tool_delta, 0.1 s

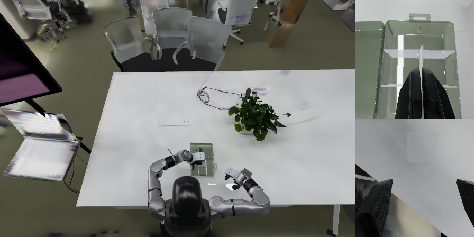R 334 1099 252, 0 100 -1, 65 1 76, 66. L 133 1094 377, 66 75 -3, -3 -1 -100, 1. Camera 1192, -1 83 55, 100 2 0

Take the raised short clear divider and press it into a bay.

R500500500500500500501 L500499499500501501499
